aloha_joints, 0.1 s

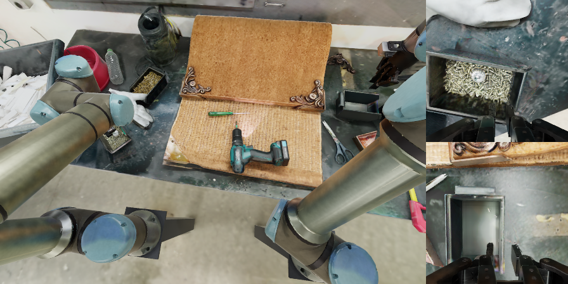R joints 58 -61 84 -112 -90 65, 632 -541 136, 0 1 -100, 99 -10 0, 26. L joints 89 -94 128 -113 -78 -147, 345 492 111, -19 21 -96, -57 -82 -6, 16. Camera 85 3 767, 36 9 -93, 11 -99 -6
[1.552, -1.644, 2.227, -1.967, -1.357, -2.560, 0.18, 1.017, -1.072, 1.458, -1.954, -1.578, 1.134, 0.30]

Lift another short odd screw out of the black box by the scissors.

[1.552, -1.644, 2.227, -1.967, -1.357, -2.560, 0.18, 1.015, -1.071, 1.457, -1.956, -1.577, 1.136, 0.30]
